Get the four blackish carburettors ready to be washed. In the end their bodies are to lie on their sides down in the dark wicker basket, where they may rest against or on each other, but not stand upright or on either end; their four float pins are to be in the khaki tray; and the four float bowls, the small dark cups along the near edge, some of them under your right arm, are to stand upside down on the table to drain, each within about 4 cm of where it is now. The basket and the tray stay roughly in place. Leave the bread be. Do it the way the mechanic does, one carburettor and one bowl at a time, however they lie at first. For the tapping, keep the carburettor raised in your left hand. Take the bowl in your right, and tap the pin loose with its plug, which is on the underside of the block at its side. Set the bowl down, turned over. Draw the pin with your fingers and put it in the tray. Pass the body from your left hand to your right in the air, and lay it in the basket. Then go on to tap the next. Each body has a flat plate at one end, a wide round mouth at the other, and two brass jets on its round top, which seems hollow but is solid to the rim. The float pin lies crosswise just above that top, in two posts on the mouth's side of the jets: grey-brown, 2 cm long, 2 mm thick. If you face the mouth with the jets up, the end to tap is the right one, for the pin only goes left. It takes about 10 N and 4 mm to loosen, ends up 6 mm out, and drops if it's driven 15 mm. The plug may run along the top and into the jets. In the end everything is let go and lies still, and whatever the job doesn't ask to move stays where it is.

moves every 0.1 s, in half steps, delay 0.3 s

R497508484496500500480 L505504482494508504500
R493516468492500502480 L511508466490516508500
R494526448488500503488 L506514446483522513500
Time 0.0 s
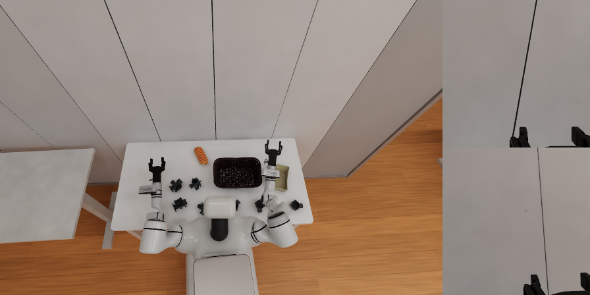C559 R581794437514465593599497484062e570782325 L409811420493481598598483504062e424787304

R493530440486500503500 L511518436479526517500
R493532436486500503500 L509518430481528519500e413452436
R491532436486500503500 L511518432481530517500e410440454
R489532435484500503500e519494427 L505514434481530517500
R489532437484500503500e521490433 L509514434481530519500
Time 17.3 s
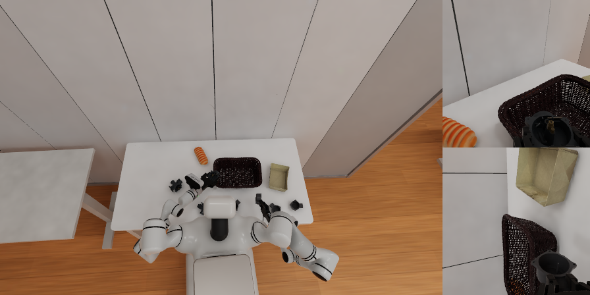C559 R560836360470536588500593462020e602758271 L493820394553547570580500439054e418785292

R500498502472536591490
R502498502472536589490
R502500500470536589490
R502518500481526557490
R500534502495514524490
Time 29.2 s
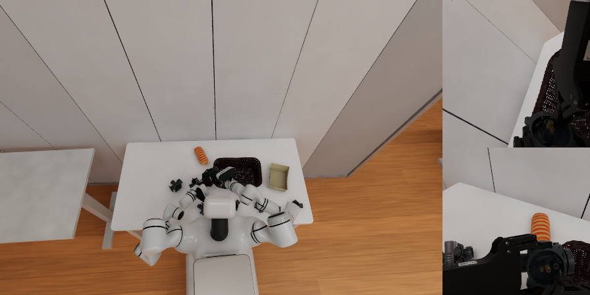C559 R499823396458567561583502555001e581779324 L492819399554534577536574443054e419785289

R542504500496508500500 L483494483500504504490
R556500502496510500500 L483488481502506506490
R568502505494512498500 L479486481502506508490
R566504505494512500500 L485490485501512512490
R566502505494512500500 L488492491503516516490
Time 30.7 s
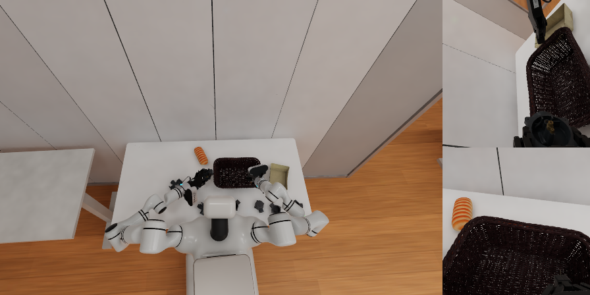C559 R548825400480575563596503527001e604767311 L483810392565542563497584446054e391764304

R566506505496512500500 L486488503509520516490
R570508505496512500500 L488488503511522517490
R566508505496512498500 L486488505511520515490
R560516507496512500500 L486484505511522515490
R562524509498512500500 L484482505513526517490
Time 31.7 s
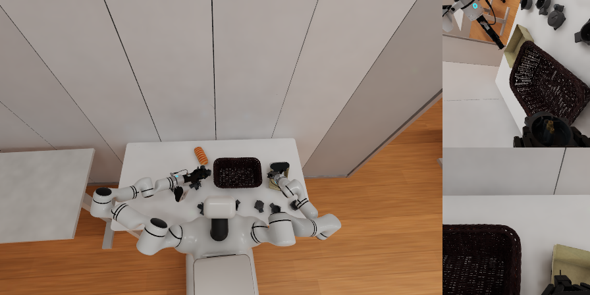C559 R580829404495578563600501507001e611759306 L480804390575551543460586469054e387726329

R538550510498508500500 L486478505517532515490
R534550511498508502500 L486476507519532513490
R517552513 L484480507520532511490
R505550514 L484480507518530511490
R496532510 L490490508510518506490
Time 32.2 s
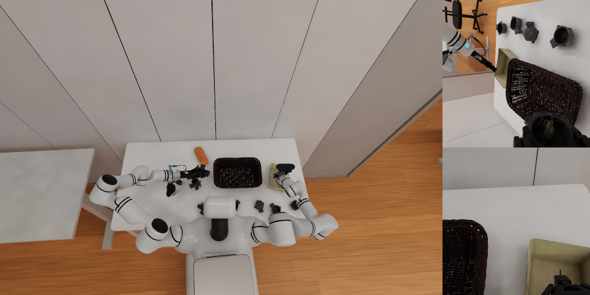C559 R593841407502579562600499498001e609762307 L477800389579555528444583495054e394713336

R494526508 L494490506510516504490
R494528510 L492492504510516504490
R494528508 L492492506510514504490
R494522506 L494494506508512502490
R492514504 L496496506504506502490e515492513
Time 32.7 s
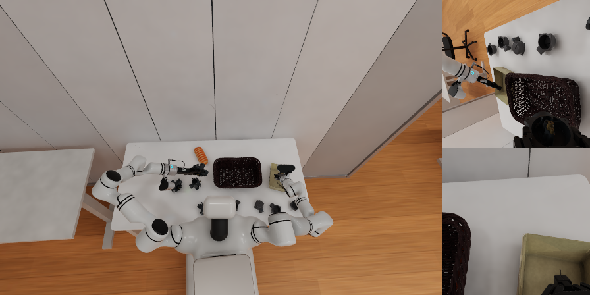C559 R595850410502579561600500497001e606765311 L475796389580557517440578517054e397710339

R492512502 L496498506504504502490e517488513
R494514504 L498492506504508502490
R494518504 L498492508504508502490
R494516504 L496496508506508502490
R492514504 L496496506506508502490
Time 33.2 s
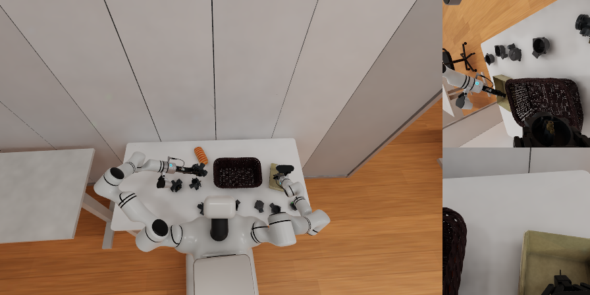C559 R595854411502579561600500497001e604767313 L474795388580558512441576526054e400709342

R494510502 L496498506
R494504500 L498500506
R494502500 L498502506
R494502500 L498500506
R494502500 L496500506
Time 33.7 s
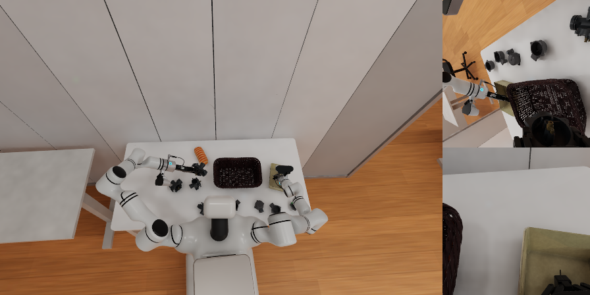C559 R595857412502579561600500497001e602768314 L473793389580559508442575532054e401709343

R494502500 L496500506
R496502500 L498500506
hold
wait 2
R500500500500500500514
R500500500500500500513
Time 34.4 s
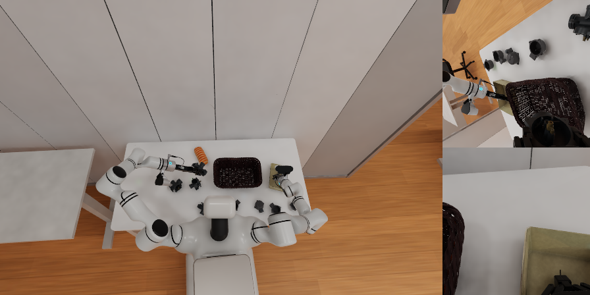C559 R595857412502579561600500497001e602768314 L473794389580559509441574533054e401709343

R500500500500500500509
hold
hold
hold
hold
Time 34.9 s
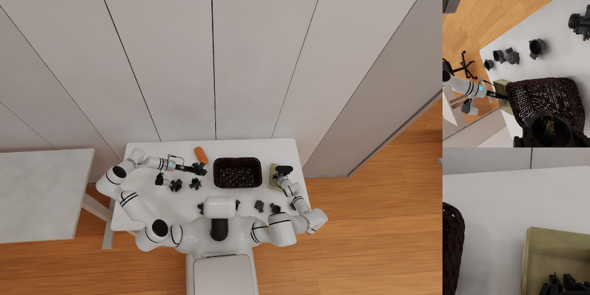C559 R595857412502579561600500497012e603767314 L473794389580559509441574533054e401709343

R500472492
R499442482
R505458488
R503462484
R495444478500498500500
R493430480502494498500
R481440477498490500500 L504502500
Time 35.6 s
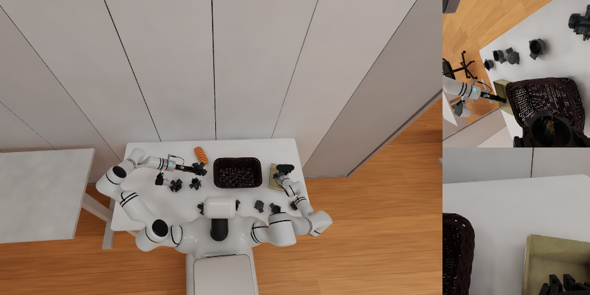C559 R594849410501579561600501497012e606764311 L473794389580559509441574533054e401709343

R467444479498484500500 L508506500e512496509
R463444480500482500500 L510506498e514496511
R483468485500490500500 L508502496
R475474487500488500539 L510504498
R455466484498482502539 L514510499
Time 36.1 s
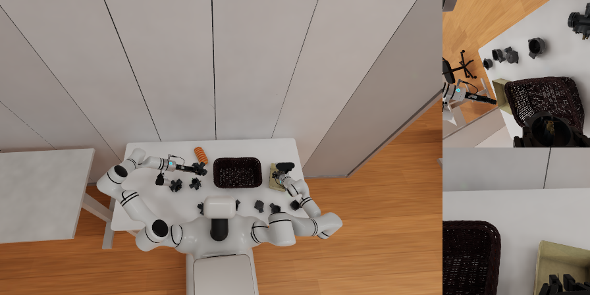C559 R587834405495579561600501507012e612756307 L474794390580559509441574532054e402709344

R443458483498478502526 L516510499
R441466485500476502508 L518510499
R435474483502476502500 L518510499
R437476483502478502500 L518508499
R435478485502476502500 L518508499
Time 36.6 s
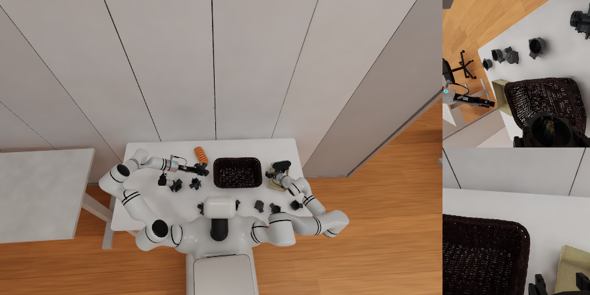C559 R576825402484579559597503522051e616749307 L476797390580560509441574532054e404710345

R433480487504476504500 L520508499
R433480487504478504500 L518510499
R433480485504478504500 L518510499
R431480485504476502500 L518510501
R433480485504478504500 L516508501
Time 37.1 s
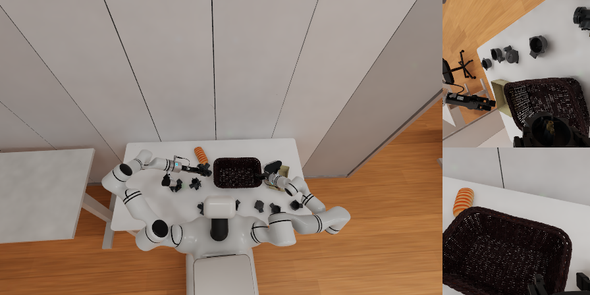C559 R559820398470577556591505542051e617746310 L480799391580560509441574532054e405711347

R433480485506478504500 L516508501
R431480483506478504500 L518508501
R429480485506478504500 L518508501
R431478485506478504500 L514508501
R429478483508478504500 L512506501
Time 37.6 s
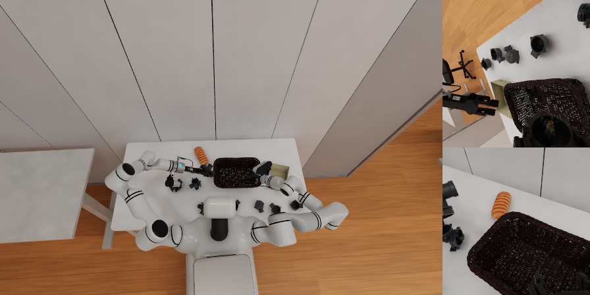C559 R542815394457574551580505560051e616746315 L484802391580560509441574532054e407714349

R431480485508478506500 L510506500
R431480485508478506500 L508502500
R431480487508480506500
R431480485508478506500
R437482487508482504500
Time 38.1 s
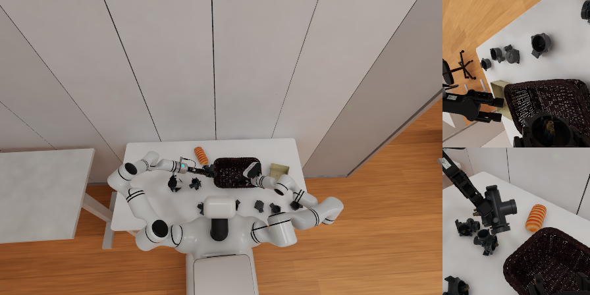C559 R524810390444569546566504575051e613748320 L487804391580559509441574532054e408715350

R450488494506488504500
R456492492504488502500
R466494497504490502500
R474494499504492502500
R480498501
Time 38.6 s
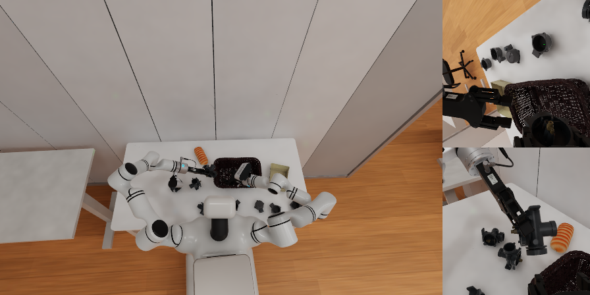C559 R509806387434564541554501584051e610751327 L487804391580559509441574532054e409715350

R482500503
R486502503
R488502503500498500500
R488502503
R486502503502498500500
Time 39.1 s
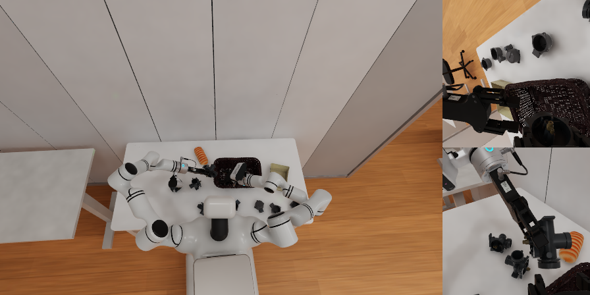C559 R502805387432562539550501587051e607753330 L487804391580559509441574532054e409715350

R490502502
hold
hold
hold
hold
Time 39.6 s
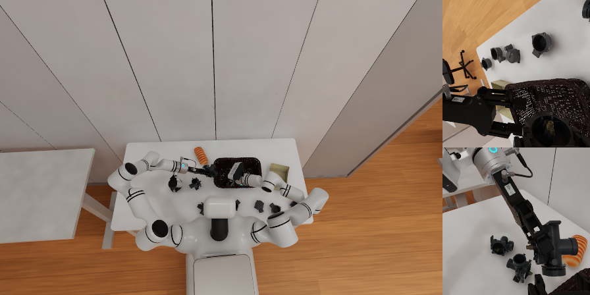C559 R499805388431561538548500587051e604754332 L487804391580559509441574532054e409715350

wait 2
R492508506
R484514509
R488510505
R490508506
R488510507
R486510505
R488508505
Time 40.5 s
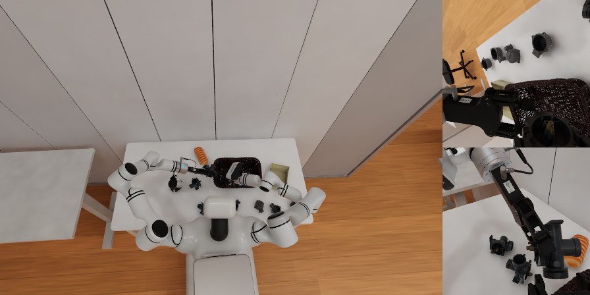C559 R497808389431562538549500587051e602756333 L487804391580559509441574533054e409715350

R492504504
R492504506
R490506506
R490506504
R494502502500500500460
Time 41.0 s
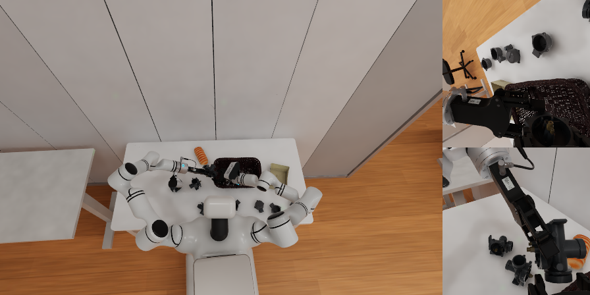C559 R495810391431562538549500587051e600758335 L487804391580559509441574533054e409715350

R498498502500500500460
R500498502500500500462
R500498500500500502466
R500498500500500502466
R500498500500502500466
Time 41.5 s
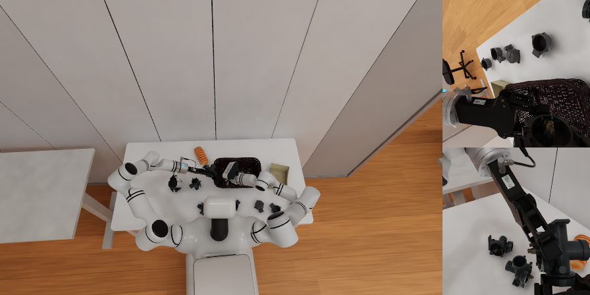C559 R494811391431562538549500587035e598759335 L487804391580559509441574533054e409715350

hold
hold
hold
hold
L498500500500498500514
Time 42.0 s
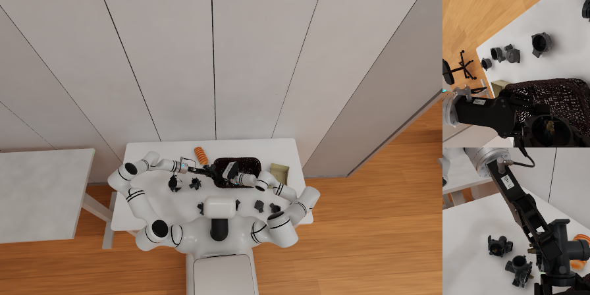C559 R494811391432562538549500587035e598760335 L487804391580559509441574533054e408715350

L498500500500498500509
L498500500500498500508
L496504502
L496504502
L498502502
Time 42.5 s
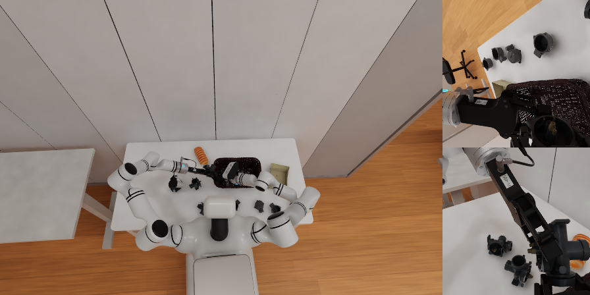C559 R494811391432562539549500587035e598760335 L488803391580559509442575532061e408715350

hold
R512510503 L488490499
R526520505 L476482497
R541530516492504490490 L462476496
R545530524489506481490 L456474494498500500500
R537522532489504473490 L462482494490494498500
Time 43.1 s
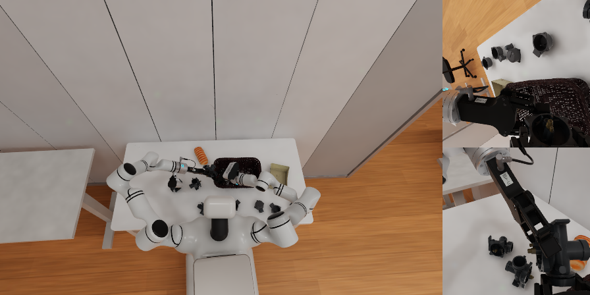C559 R495812391431562538548500587035e599759336 L486802391580559510441574532061e407714349

R534520536485506467490 L468490497486488497500
R532514537485506467490 L478498495482484495500
R532514537485506467490 L486504495478480495500
R534518538485508467490 L488508493476480495500
R530518535485506467490 L488506493478480495500
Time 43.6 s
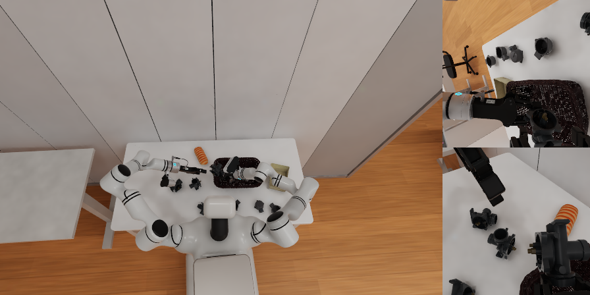C559 R505819397448579533553500585035e595751345 L478798390581558510441578523061e404711346

R531518533483506467490 L486506493476480495500
R530516535483508467490 L486506493476480493500
R529522529487508471490 L488506495478480493500
R523528525489506475490 L486508493476480493500
R515544515493504484490 L486506493476482493500
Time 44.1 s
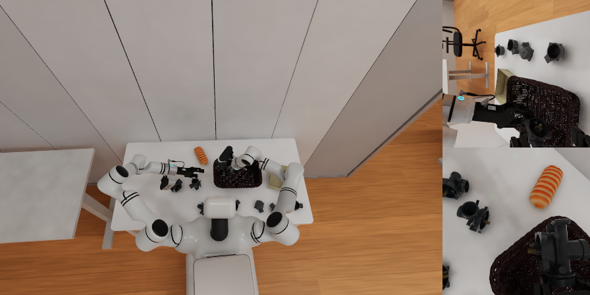C559 R514825406476594522558495582035e579742358 L475798388582556513444583495061e402711344

R508554508496504492490 L486506493476482493500
R504564500 L488506495476482493500
R504566502 L488508493476482493500
R504564498 L488506493476482493500
R506558498 L488506491476482493500
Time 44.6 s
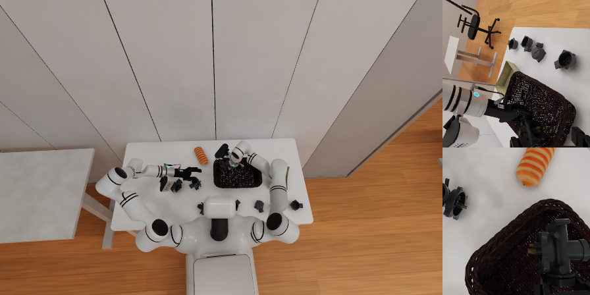C559 R518835410491598516560492580035e564743362 L472800387583553516454582467061e400712343

R504546500 L488506493476482493500
R506540500 L486508493474482493500
R506530500 L488506493476482491500e486510489
R506524500 L488506493476482491500e486512489
R506514502 L486508493476482493500
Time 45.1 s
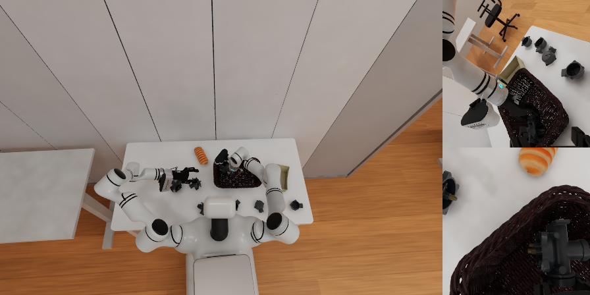C559 R518849410491598516560492580035e559751360 L469801386584551518467575442062e399713342

R504504500 L488506493476482491500
R504500502500500500514 L488506493476482491500
R504500502500500500512 L488508491474484491500
R506500502500500498510 L490506492474484491500
R508502500 L488508493476484491500
